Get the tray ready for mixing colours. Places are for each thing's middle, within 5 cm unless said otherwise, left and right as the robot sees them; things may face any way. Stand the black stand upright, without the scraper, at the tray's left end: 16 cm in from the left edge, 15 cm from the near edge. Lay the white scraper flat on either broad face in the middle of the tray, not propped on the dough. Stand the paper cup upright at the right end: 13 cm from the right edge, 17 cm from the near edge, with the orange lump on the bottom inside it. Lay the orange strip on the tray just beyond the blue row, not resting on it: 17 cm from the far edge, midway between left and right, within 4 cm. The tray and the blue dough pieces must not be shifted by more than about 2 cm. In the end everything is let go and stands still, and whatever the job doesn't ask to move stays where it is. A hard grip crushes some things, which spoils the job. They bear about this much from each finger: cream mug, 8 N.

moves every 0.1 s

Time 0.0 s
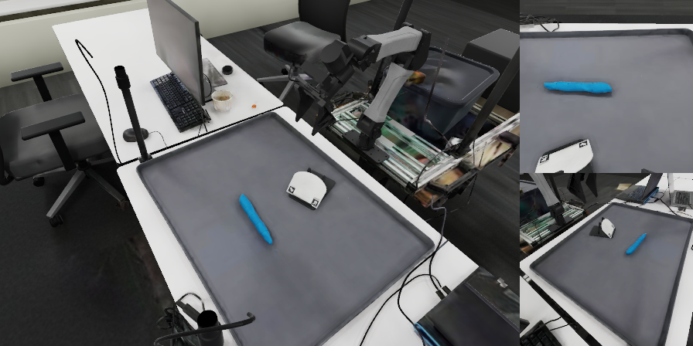C547 R533641428434564460446497584074

R505507502500498500460
R509514503499495500460
R517527506499491501473
R523537508499488500495
R522536506500488500512
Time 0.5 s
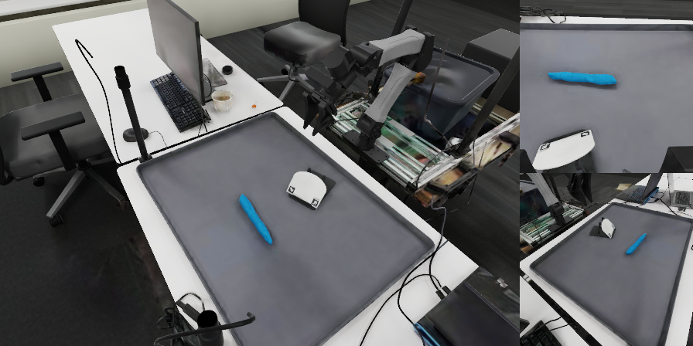C547 R538649431436563455441497580035

R521534503499487501500
R521533502498486502500
R521534503498486502500
R520532503498487502500
R517528501498487502500
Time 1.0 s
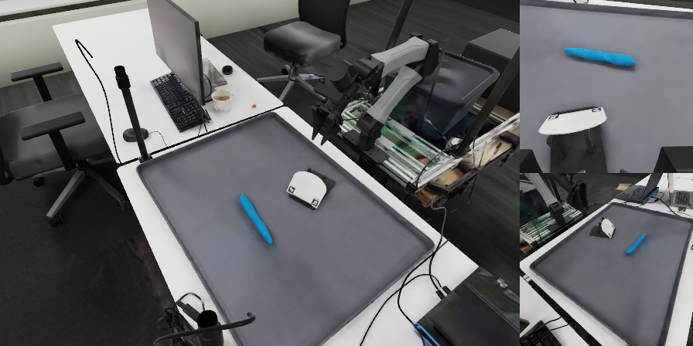C547 R547661433442561446430498572033

R515524500498489502500
R513521500499490501500
R511518500499491501500
R508515500499493500500
R507514500500495499500
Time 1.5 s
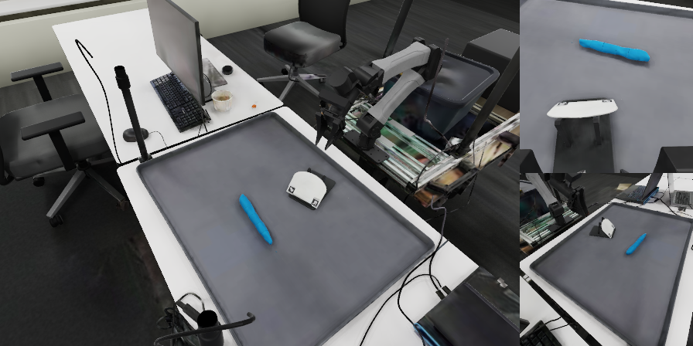C547 R551666434446559440424497565033

R508514500500495499500
R508515501500495499500
R509516502500495499500
R509516502500496499500
R508514501500496499500
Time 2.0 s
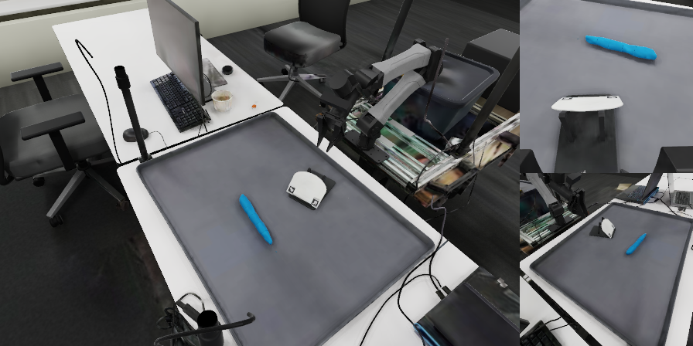C547 R553669434448558437422497562033

R506512501500497499500
R504510501
R504509501
R504509501
R504509501
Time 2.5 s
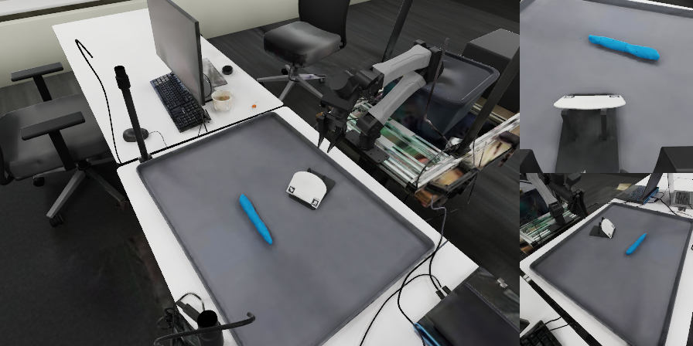C547 R553670434449558436421497561033

R504508501
R502505500
R501502500
hold
hold
R497506496
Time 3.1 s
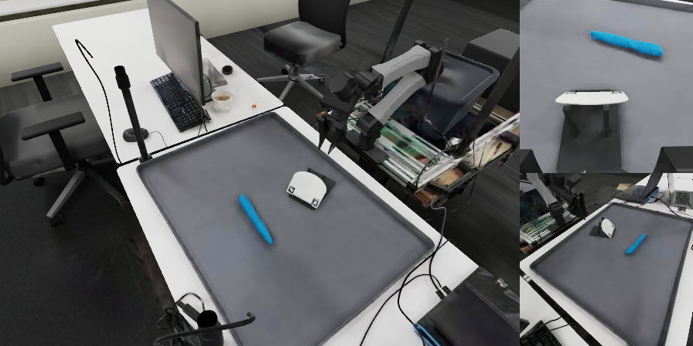C547 R554671434450558436420498560033

R493510493
R486518485500502499500
R479523479
R477522476500504501500
R475516478499505503500
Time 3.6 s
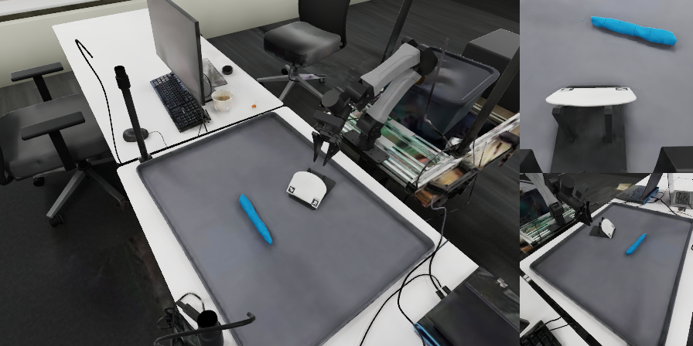C547 R550682429454563437419500559033

R474508479498505505500
R474505479497504505500
R481502485497504504500
R484502486498503504500
R486500487498503504500
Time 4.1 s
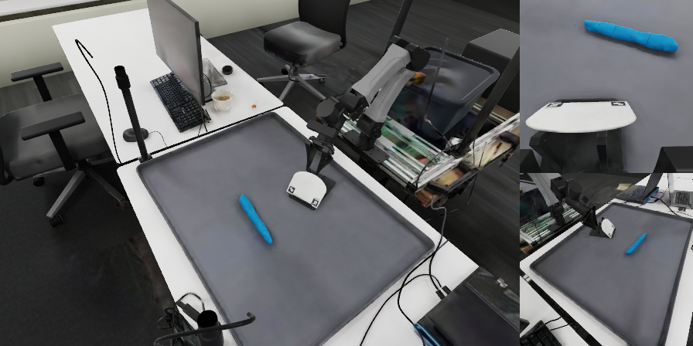C547 R544686423451560437420498560033

R489502489498503502500
R492501494499503501500
R494497496499503501500
R495497497
R496498498
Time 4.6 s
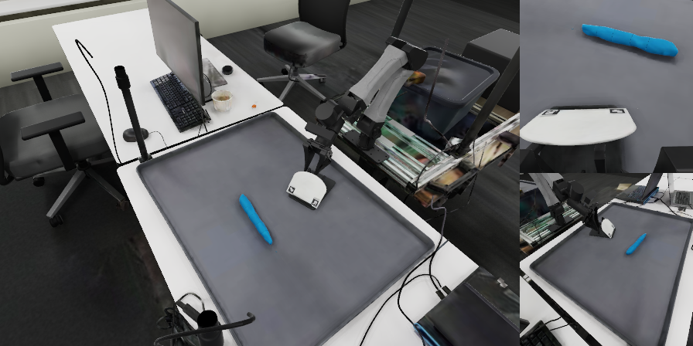C547 R542687421450559437421498561033

R497498498500502500492
R498498498500501500492
R498498498500501501483
R497497498500500501487
R497497499499500501492
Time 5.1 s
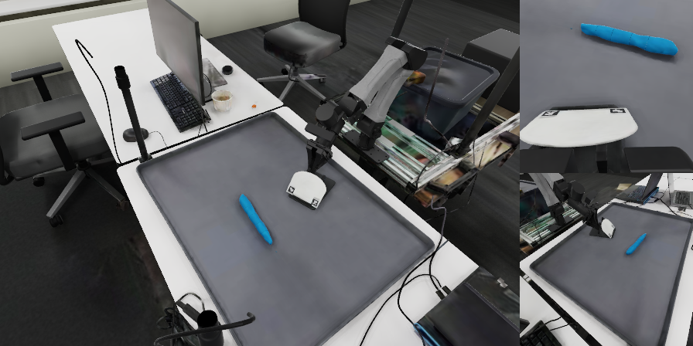C547 R542687421449560438422498562007

R497497499499500501494
R498497499499500501493
R499497499499500500494
R498497499499500500495
R499497499499500500495
R500492498
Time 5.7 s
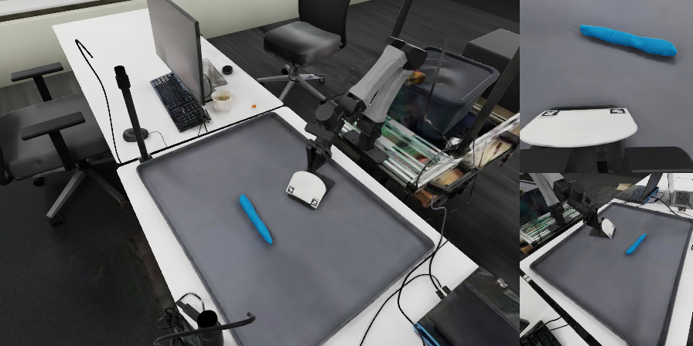C547 R542687421449559438422498562007

R500487499
R501483499
R502480500
R504486501
R505493502
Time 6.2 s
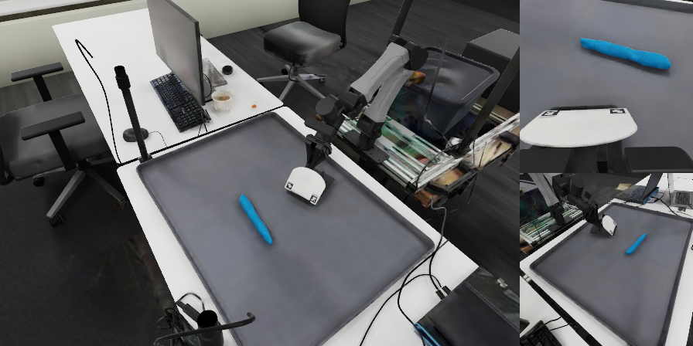C547 R540681420448558437422497562007

R506499503
R506501503
R505500502
R504499501
R502498501
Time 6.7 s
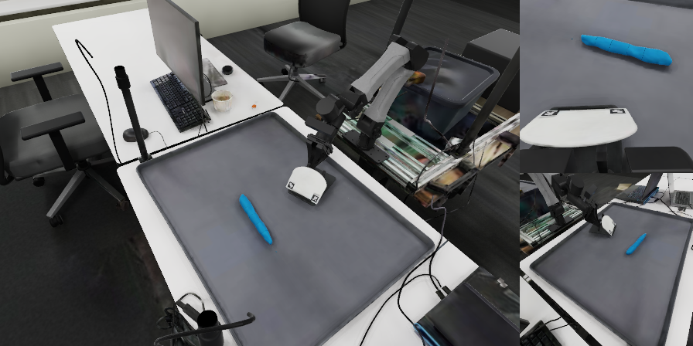C547 R542681420449559438422498562007

hold
hold
hold
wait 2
R505501494
R509501487
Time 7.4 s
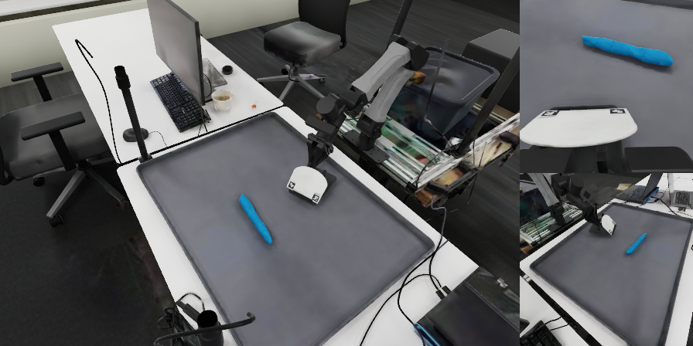C547 R542681420449559437421499562007

R516500477
R522500469
R516499473
R513498473500504502494
R511497471500506503494
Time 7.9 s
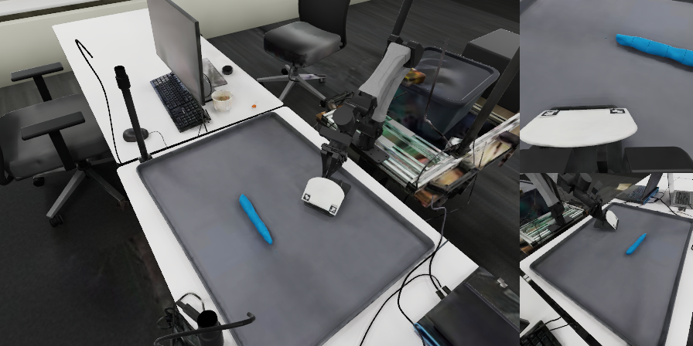C547 R553681409454561436418499558007

R509496470500506503494
R512494465498505503494
R511493464497506504494
R509493467497506504494
R511493464497506503494
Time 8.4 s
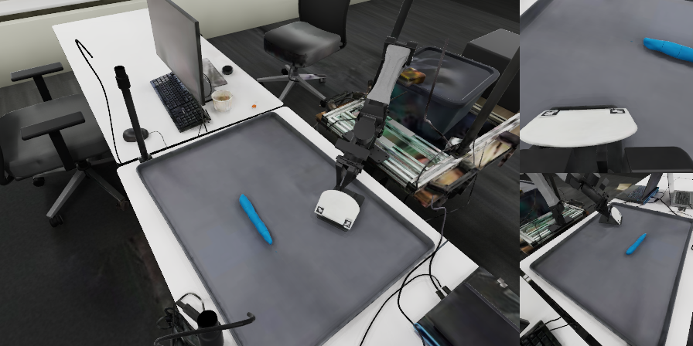C547 R562682396454562436418498557007

R512493463497506503494
R510493465497506503494
R513495465497505503494
R511496468498506503494
R510496469498505503494
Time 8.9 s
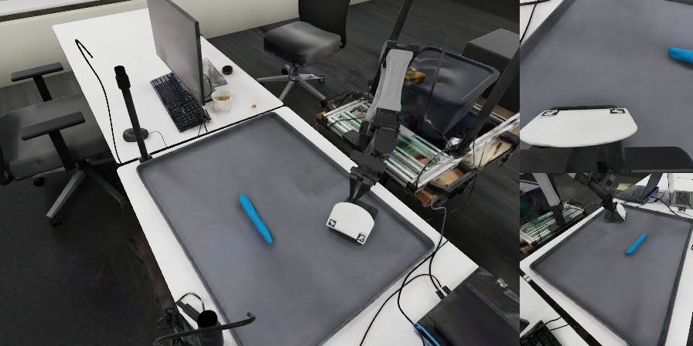C547 R569681384453561436418497558007

R505496478498505503494
R502501484498505502494
R501506487499505502494
R502509486499504502494
R503506485498502502494
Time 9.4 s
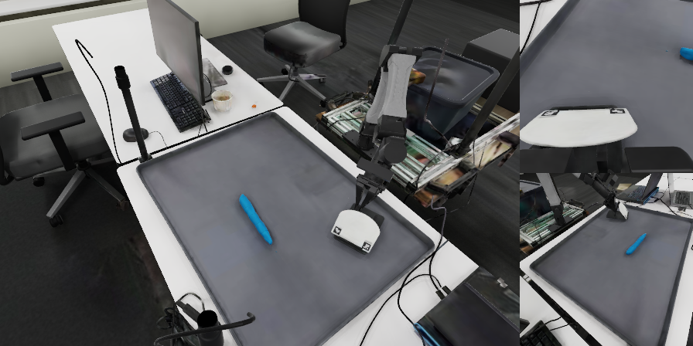C547 R572682379452562438420497559007

R501504487497502503494
R498502488496503503494
R497504490497503503494
R497507492497502503494
R498508493498502503494
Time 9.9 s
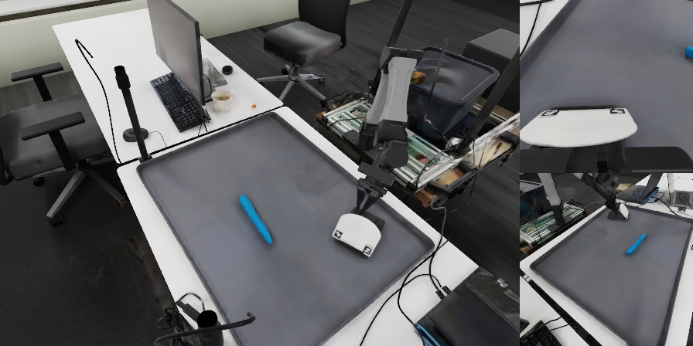C547 R573684377451561437420497560007

R498507495498502502494
R499507497
R499507499
R499508499
R499508499500501502524
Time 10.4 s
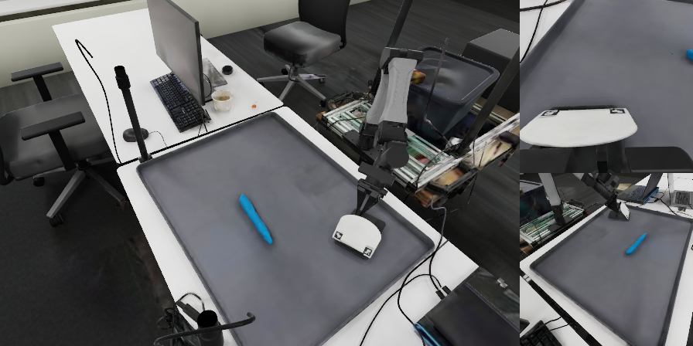C547 R573684376451560437420498560007

R499508500501501502524
R499508501501501502522
R500508503
R500508504
R500506504
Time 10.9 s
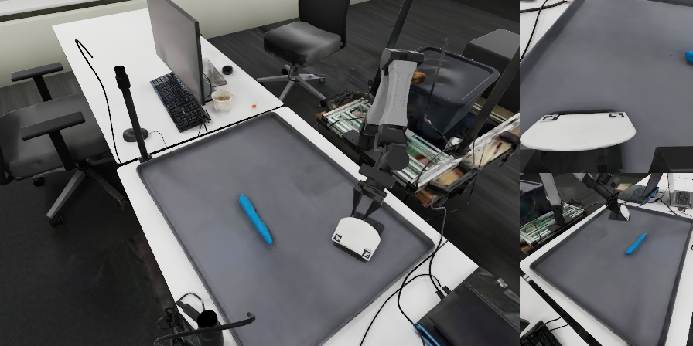C547 R572685375449558437421497561030

R500503503
R500502502
R501501502
R501501502
R500501502
R501501502
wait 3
R505495507
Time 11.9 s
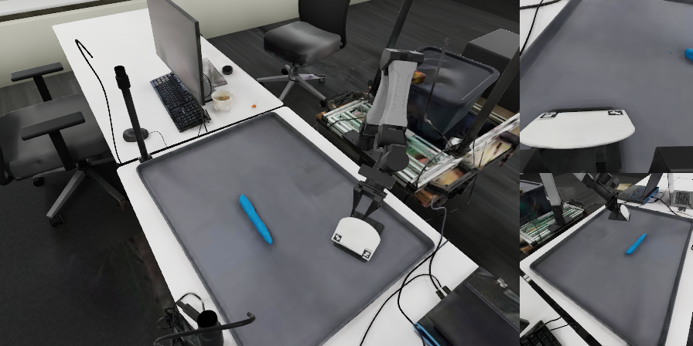C547 R572686376449559437421496561030

R509490512
R512481518498503497500
R513471520495507494500
R507471516492512489500
R503477513491516486500
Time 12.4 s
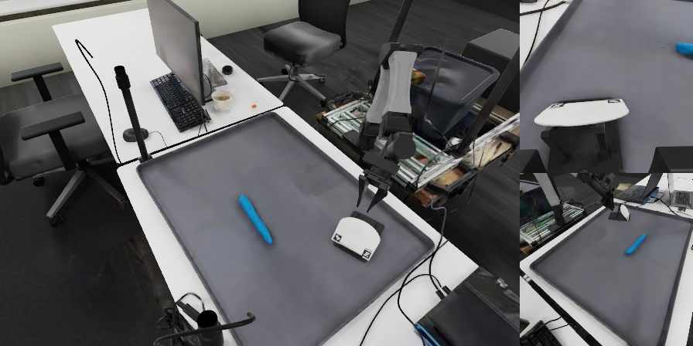C547 R577680381450560437423501563030

R500485509491519483500
R499486505490520481500
R496482501488521481500
R494476497485521481500
R495475495484520481500
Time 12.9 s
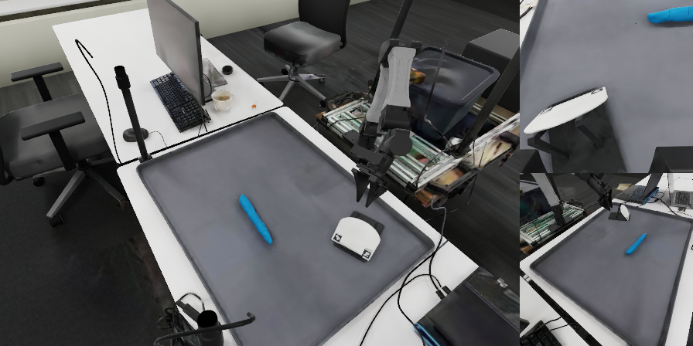C547 R576679386449566445443521579030

R496476494484520480500
R496477494484520480500
R497478493485520480500
R497477494484519480500
R497477493484519480500
